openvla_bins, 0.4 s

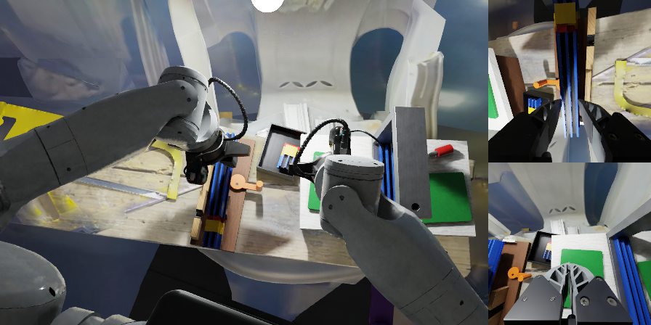R 151 8 894, 5 -17 99, 99 11 -3, 0. L -43 1 946, 21 33 92, -96 -12 26, 26. Camera 992, 0 -29 -96

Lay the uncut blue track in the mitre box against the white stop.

128 128 128 128 128 128 0 126 127 129 130 128 132 0
